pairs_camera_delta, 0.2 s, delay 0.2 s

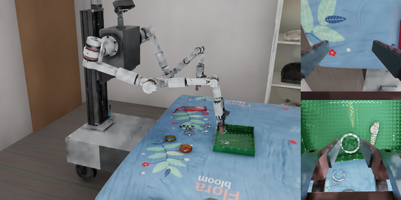R 427 177 1856, 21 93 30, -39 36 -84, 41. L 378 -90 2485, -3 93 38, -37 34 -86, 78. Base. Head -26 50. Camera 888, 0 -94 -34

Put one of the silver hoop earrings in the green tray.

R: position x=+4 y=+23 z=+7 rotation rx=-0.1 ry=+0.2 rz=-0.5 grip=-11 | L: position x=+0 y=+0 z=+0 rotation rx=+0.0 ry=+0.0 rz=-0.1 | base forward=+0 left=+0 turn_left=+0.0 | head pan=+0.1 tilt=-0.1
